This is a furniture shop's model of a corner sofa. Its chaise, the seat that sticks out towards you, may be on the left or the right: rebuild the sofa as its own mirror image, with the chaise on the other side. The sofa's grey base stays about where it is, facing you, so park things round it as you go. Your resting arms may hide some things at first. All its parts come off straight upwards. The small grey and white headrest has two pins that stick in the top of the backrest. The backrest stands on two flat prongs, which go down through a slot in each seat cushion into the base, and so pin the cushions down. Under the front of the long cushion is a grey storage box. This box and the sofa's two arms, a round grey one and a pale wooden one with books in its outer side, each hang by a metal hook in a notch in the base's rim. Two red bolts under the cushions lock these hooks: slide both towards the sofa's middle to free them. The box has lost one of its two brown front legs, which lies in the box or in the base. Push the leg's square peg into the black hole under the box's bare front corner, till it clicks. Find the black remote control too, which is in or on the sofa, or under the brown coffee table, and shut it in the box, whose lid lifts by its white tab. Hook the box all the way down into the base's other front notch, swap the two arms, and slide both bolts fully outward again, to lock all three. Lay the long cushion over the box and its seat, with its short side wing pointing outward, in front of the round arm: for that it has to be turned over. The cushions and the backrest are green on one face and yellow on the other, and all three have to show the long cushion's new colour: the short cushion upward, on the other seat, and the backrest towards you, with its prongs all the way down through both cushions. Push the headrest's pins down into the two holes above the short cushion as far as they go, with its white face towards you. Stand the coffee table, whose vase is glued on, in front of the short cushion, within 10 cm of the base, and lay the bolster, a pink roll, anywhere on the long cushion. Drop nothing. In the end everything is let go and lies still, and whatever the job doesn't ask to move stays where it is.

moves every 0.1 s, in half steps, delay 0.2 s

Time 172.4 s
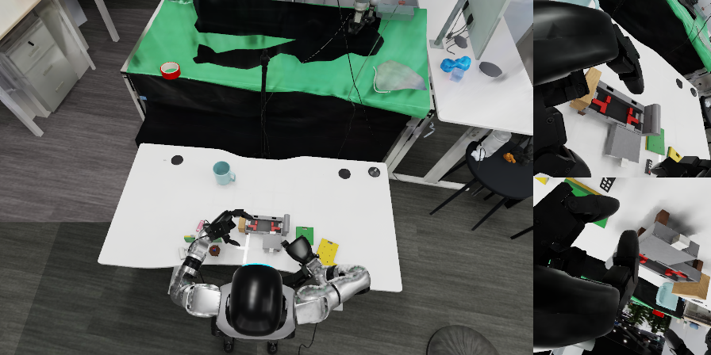C559 R530798340487595528425473560025e572738302 L486774353582550473460516410091e438758298

R450490507504532536514
R448492509504532536512
R467492510505522524509
R475494511505520520508
R474496509505520520507
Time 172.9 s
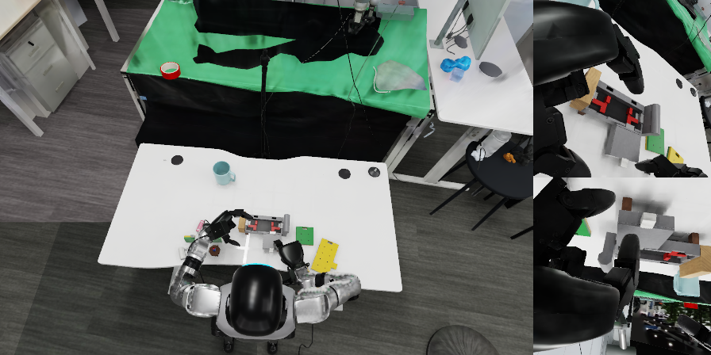C559 R519798339470590531450457575036e567749300 L486774353582550473460516410091e438758298

R466498506503520522506
R482496509503514514506
R486494509503512510505
R484496505503510512505
R480496503503510512505
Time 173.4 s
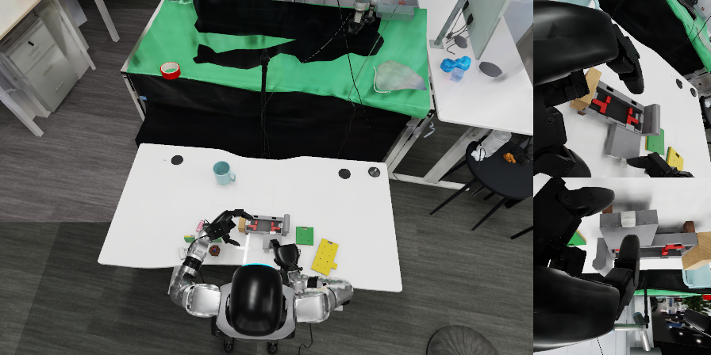C559 R514799340464586536465452581038e563755297 L486774353582550473460516410091e438758298

R482496505503510512505
R480496505503510512505
R480496503503510512505
R488496505504506508505
R494494504504502506505
